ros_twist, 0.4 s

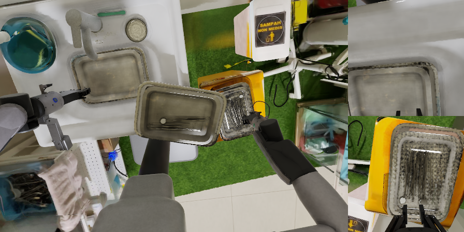R 172 -454 -141, -9 -2 -100, -29 96 0, 21. L 390 197 35, -1 -15 -99, 4 99 -15, 29. Camera 508 -149 747, -33 4 -94, -10 -99 -1

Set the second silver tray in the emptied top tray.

right_twist: {linear: {x: 0.000, y: 0.000, z: 0.000}, angular: {x: 0.00, y: 0.00, z: 0.00}}
right_gripper: {position: 0.020}
left_twist: {linear: {x: -0.051, y: -0.193, z: 0.167}, angular: {x: 0.08, y: -0.01, z: -0.31}}
left_gripper: {position: 0.030}
